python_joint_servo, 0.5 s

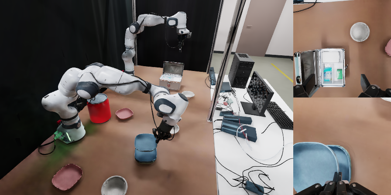R joints -14 45 27 -78 -23 97 -91, 629 -487 127, -34 -11 -93, 89 28 -36, 2. L joints 2 8 -11 -83 4 96 -6, 620 462 466, 8 3 -100, -4 -100 -3, 87. Camera 782 -1179 875, -27 82 -51, 95 31 0
right.servo_j([-0.249, 0.783, 0.472, -1.362, -0.398, 1.686, -1.586])
right.gripper.move(0.002)
left.servo_j([0.032, 0.138, -0.191, -1.456, 0.061, 1.672, -0.103])
left.gripper.move(0.087)

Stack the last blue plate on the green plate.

right.servo_j([-0.257, 0.797, 0.463, -1.356, -0.418, 1.699, -1.613])
right.gripper.move(0.000)
